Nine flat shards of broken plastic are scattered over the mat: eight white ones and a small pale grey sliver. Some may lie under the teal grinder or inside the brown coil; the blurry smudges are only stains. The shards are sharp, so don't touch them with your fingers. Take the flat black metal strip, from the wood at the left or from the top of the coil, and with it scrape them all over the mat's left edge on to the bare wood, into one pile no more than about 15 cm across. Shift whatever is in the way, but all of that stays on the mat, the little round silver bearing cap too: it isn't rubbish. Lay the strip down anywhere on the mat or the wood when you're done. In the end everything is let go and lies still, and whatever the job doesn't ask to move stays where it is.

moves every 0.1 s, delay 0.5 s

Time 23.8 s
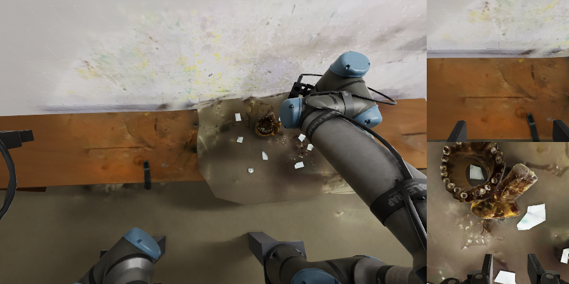C571 R580663323500600500530500595040 L401580276497587550600500505087

hold
hold
hold
hold
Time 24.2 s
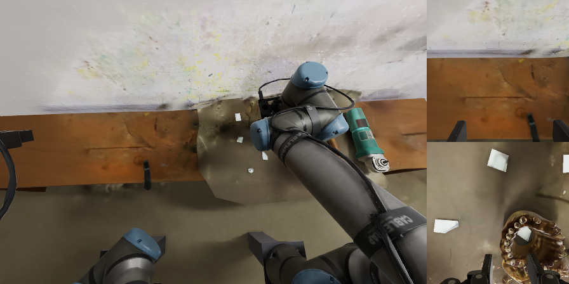C571 R561664318500600500487500599040 L401580276497587550600500505087

R501503500500503500500
R502505501500506500500
R503508501500508500500
R503509501500507500500
R502511500500504500500
R501513500
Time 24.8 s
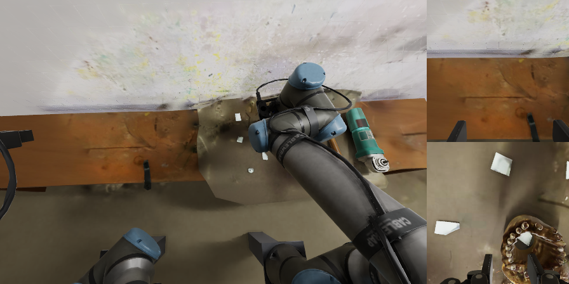C571 R561664318500600500487500599040 L401580276497587550600500505087

R501515499
R501515500
R501514500
R500514500
